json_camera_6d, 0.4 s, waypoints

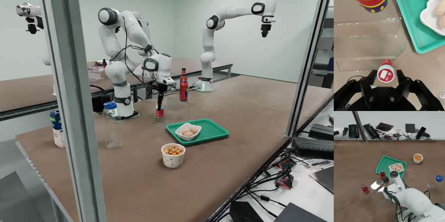R -51 -22 1507, -11 92 36, -6 36 -93, 63. Camera 614, 1 -93 -36
{"arm": {"position": [-0.051, -0.022, 1.507], "rotation": [0.992, 0.128, -0.014, -0.060, 0.359, -0.931], "gripper": 0.063}}

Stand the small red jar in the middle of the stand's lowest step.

{"arm": {"position": [-0.047, -0.020, 1.509], "rotation": [0.989, 0.146, -0.015, -0.066, 0.355, -0.933], "gripper": 0.014}}
